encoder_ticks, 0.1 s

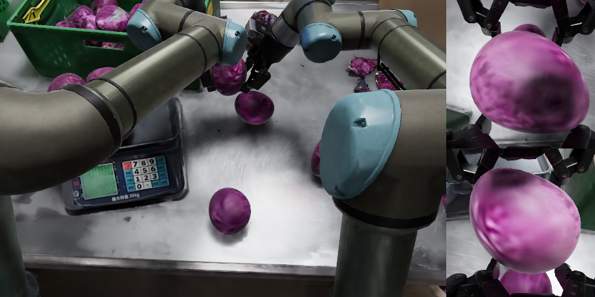R joints 94 -57 77 -110 -58 91, 678 18 173, -4 54 -84, 100 5 -1, 70. L joints 65 -63 81 -114 -98 -123, 666 107 188, 3 -16 -99, -99 -15 0, 81. Camera -6 15 859, 55 6 -83, 6 -100 -3
3115,1401,2921,797,1391,3088,70,2792,1326,2970,756,935,647,81

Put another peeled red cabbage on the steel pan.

3132,1408,2907,795,1397,3097,70,2804,1316,2979,755,929,659,80
